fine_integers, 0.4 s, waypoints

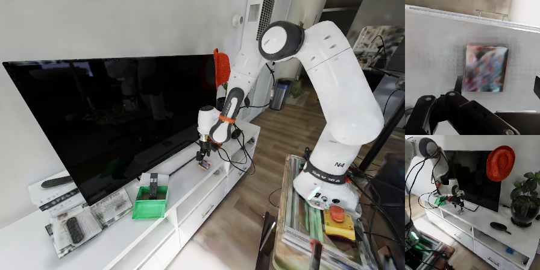R 525 -21 57, 0 0 -100, 3 100 0, 85. Camera 199 598 678, 41 -74 -53, -86 -50 3
52459,-2135,5732,534,31398,57,8481

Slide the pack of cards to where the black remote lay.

52732,-3431,4444,642,31391,-131,8443
